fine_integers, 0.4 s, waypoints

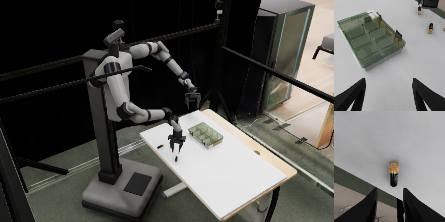R 421 -141 52, 5 -34 -94, 98 19 -1, 32. L 413 246 123, 33 -81 -48, -92 -38 1, 59. Camera 839 -1451 1282, -28 78 -56, 94 34 0
42118,-14143,5229,18184,22103,-3352,3170,41311,24630,12342,19164,-12723,11244,5906

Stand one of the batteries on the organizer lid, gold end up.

42832,-14589,1601,18117,22122,-3128,3216,41417,24454,12563,19105,-12745,11291,6052
